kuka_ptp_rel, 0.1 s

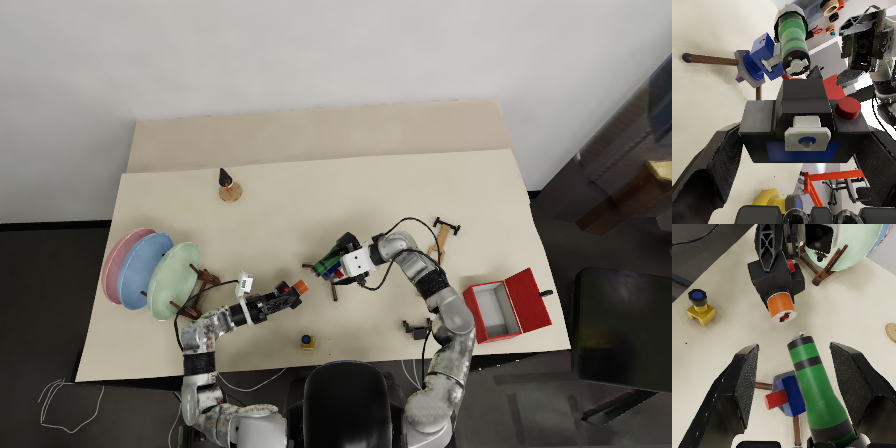R joints -76 -40 66 35 42 -18 67, 324 11 151, -11 84 -53, 88 33 34, 51. L joints -20 45 6 7 -72 67 -44, 281 115 106, 36 -92 -17, -38 -31 87, 72. Camera 29 24 1023, 43 -3 -90, -3 -100 1

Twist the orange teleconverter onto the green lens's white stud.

R: PTP_REL {A1 -2.57, A2 -0.96, A3 2.04, A4 -4.03, A5 -4.73, A6 2.53, A7 -3.20}
R: GRIP(51.6)
L: PTP_REL {A1 0.15, A2 -0.05, A3 0.14, A4 -0.27, A5 -0.13, A6 0.06, A7 0.18}
L: GRIP(30.7)
